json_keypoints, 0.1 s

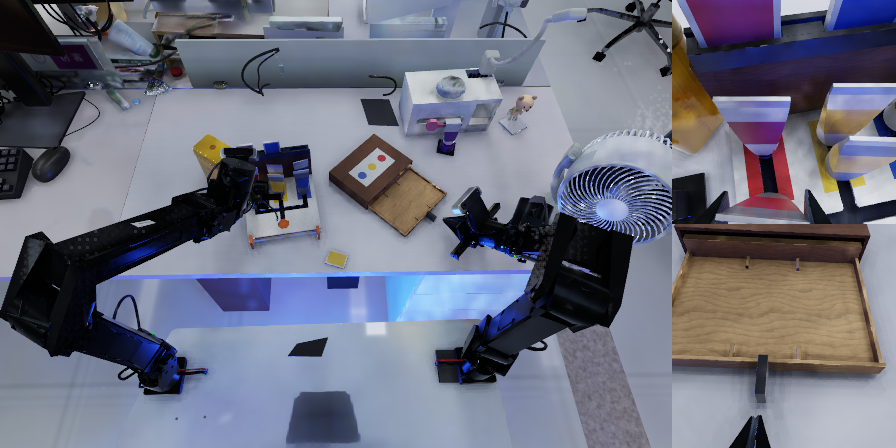R 309 -296 41, 60 60 -53, 70 -71 0, 0. L 371 151 99, 71 -6 -70, -6 -100 2, 35. Camera -121 -16 832, 48 -2 -88, -3 -100 1
{"right": {"points": [237.0, -367.5, 104.5, 302.2, -288.9, 40.9, 316.3, -303.1, 40.9]}, "left": {"points": [285.4, 158.0, 182.8, 369.4, 123.3, 99.6, 372.6, 178.5, 98.2]}}

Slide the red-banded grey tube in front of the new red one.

{"right": {"points": [237.0, -367.6, 104.6, 302.3, -289.0, 40.9, 316.3, -303.2, 40.9]}, "left": {"points": [294.8, 158.6, 184.6, 380.1, 129.1, 102.5, 382.9, 173.2, 101.4]}}
